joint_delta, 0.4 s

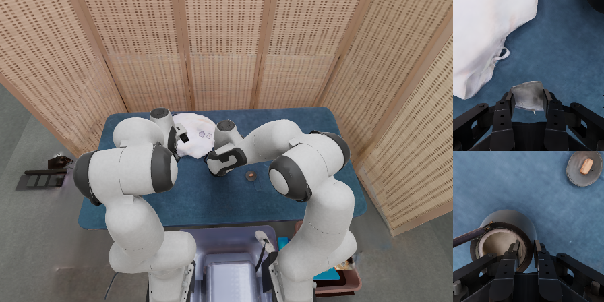R joints 22 18 10 -132 -3 149 41, 439 40 87, -2 2 -100, -77 -63 0, 17. L joints 5 5 -2 -143 0 148 11, 473 281 124, 0 0 -100, -79 -61 0, 35. Camera -159 49 1166, 54 -2 -84, 0 -100 2

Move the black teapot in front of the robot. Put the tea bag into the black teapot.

R524522485490463532549483 L500500500500500500500465
